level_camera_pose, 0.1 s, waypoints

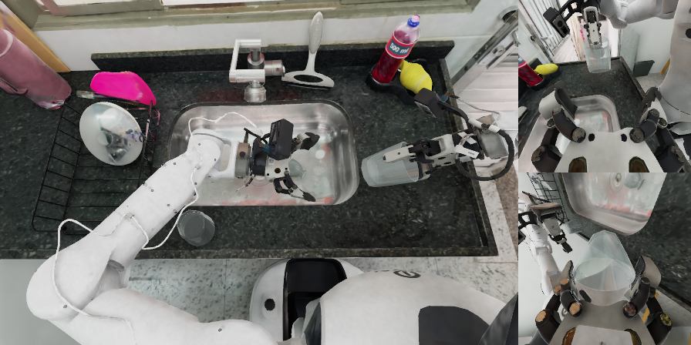R 268 553 202, -71 70 -2, 70 71 2, 103. L 102 545 191, 99 6 -12, -12 3 -99, 120. Camera 924, -4 95 32, 100 4 0
R567638301429570498570571502103 L526636298599506488488503401120

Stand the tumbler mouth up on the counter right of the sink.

R577644301451587499587549504062 L512639293597521486484506401120
